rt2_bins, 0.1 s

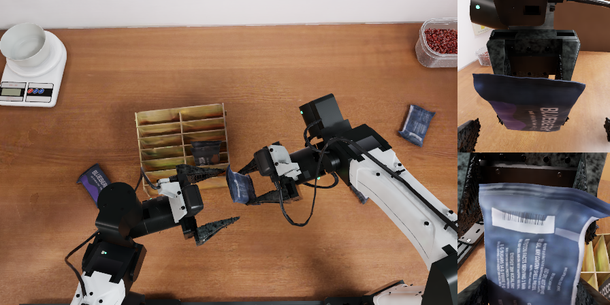R 218 12 216, -25 92 -31, 96 28 5, 50. L 200 49 233, 28 -96 -7, -96 -28 -3, 83. Camera 15 35 901, 37 1 -93, -1 -100 -2

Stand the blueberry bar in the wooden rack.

0 128 128 128 128 128 128 139 128 127 128 128 128 128 13
